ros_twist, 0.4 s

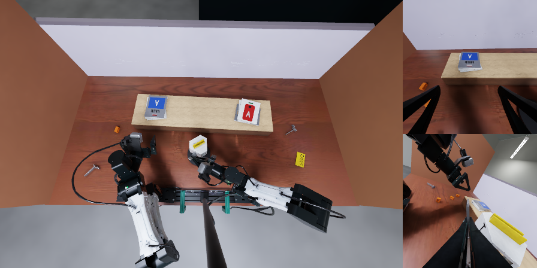R 159 59 201, 46 89 -1, 79 -41 46, 3. L 249 292 208, 93 -4 -37, -4 -100 0, 98. Camera 23 32 896, 34 -1 -94, 1 -100 1

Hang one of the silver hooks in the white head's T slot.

right_twist: {linear: {x: -0.006, y: 0.000, z: -0.029}, angular: {x: -0.27, y: -0.42, z: -0.02}}
right_gripper: {position: 0.000}
left_twist: {linear: {x: 0.000, y: 0.000, z: 0.000}, angular: {x: 0.00, y: 0.00, z: 0.00}}
left_gripper: {position: 0.098}
